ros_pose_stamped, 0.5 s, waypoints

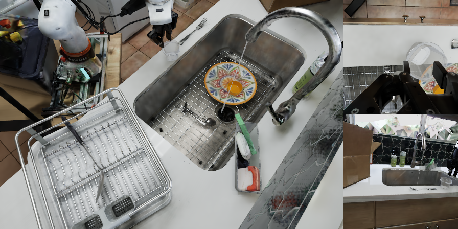R 388 -115 350, 7 9 -99, 71 70 11, 40. Camera 367 -756 976, 3 46 -89, 100 -8 0
pose: {position: {x: 0.3882, y: -0.1153, z: 0.3505}, orientation: {x: 0.386, y: 0.921, z: 0.055, w: 0.016}}
gripper: {position: 0.0396}

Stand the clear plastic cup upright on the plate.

pose: {position: {x: 0.3877, y: -0.1310, z: 0.3593}, orientation: {x: 0.390, y: 0.920, z: 0.039, w: 0.016}}
gripper: {position: 0.0397}
